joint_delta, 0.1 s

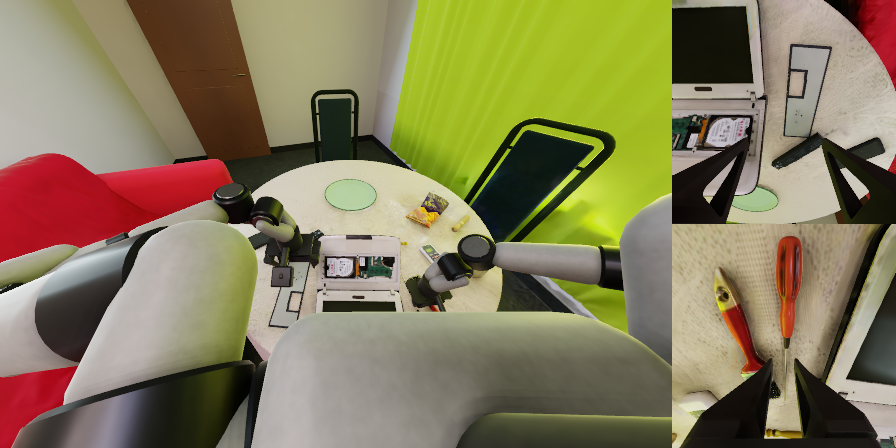R joints -37 71 -72 -124 -72 -39 -51, 289 -182 30, 0 -1 -100, -15 99 -1, 26. L joints -9 76 -13 -143 -27 -49 -86, 344 173 156, 0 -2 -100, 2 100 -2, 89. Torso joints 600. Base. Camera 61 61 602, 70 1 -71, 0 -100 -1

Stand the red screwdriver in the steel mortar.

R505495500506494502502499 B500500500
